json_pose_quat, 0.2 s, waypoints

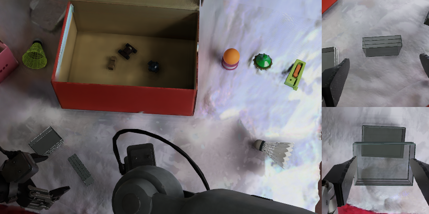R 336 -68 92, 20 9 -98, 42 -91 0, 61. L 342 112 108, 51 -40 -77, -61 -79 0, 77. Camera 142 -153 975, 41 10 -91, 23 -97 0
{"right": {"position": [0.336, -0.068, 0.092], "rotation": [0.023, -0.971, -0.212, -0.106], "gripper": 0.061}, "left": {"position": [0.342, 0.112, 0.108], "rotation": [0.112, 0.889, -0.305, 0.323], "gripper": 0.077}}

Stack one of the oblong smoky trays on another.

{"right": {"position": [0.346, -0.064, 0.082], "rotation": [0.023, -0.971, -0.214, -0.105], "gripper": 0.051}, "left": {"position": [0.347, 0.108, 0.094], "rotation": [0.109, 0.891, -0.301, 0.320], "gripper": 0.078}}
